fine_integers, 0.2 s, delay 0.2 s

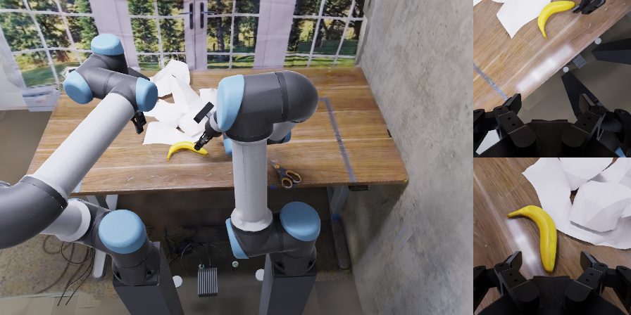R 467 35 78, 28 42 -86, 84 -55 0, 85. L 326 249 316, 1 1 -100, -67 -75 -1, 85. Camera -543 -37 1143, 65 -4 -76, -6 -100 0
46734,3474,7811,-24736,-13373,-6755,8495,32613,24881,31591,-29254,11149,-59,8489

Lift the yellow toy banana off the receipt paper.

46513,3475,7606,-24723,-13382,-6697,8495,32604,24885,31575,-29253,11149,-52,8489
